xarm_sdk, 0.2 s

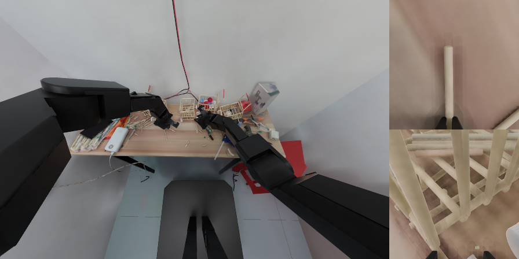R 633 10 22, 53 66 -53, 78 -62 1, 28. L 573 196 13, -4 -8 -100, -87 49 -1, 3. Base. Camera 218 27 608, 49 0 -87, -1 -100 0
right.set_servo_cartesian([632.6, 10.1, 22.1, 179.2, -57.9, 52.0])
right.set_gripper_position(241)
left.set_servo_cartesian([572.9, 196.5, 12.9, -179.4, -5.2, -119.6])
left.set_gripper_position(27)
base.move(0.0, 0.0, 0.0)

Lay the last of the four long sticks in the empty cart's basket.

right.set_servo_cartesian([632.6, 10.1, 21.9, 179.2, -57.9, 52.0])
right.set_gripper_position(192)
left.set_servo_cartesian([568.5, 200.3, 18.8, -180.1, -5.0, -119.5])
left.set_gripper_position(9)
